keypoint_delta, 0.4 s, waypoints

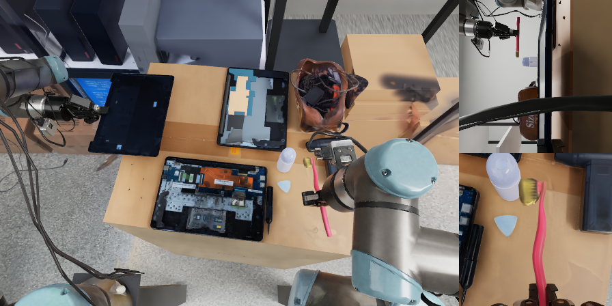R 204 633 162, -2 99 11, 100 1 9, 9. L -382 730 466, 100 0 -8, 0 100 -1, 7. Camera 762, -1 91 41, 100 1 0

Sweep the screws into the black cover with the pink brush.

R388464533500501487476501502 L389501392500493492500507492
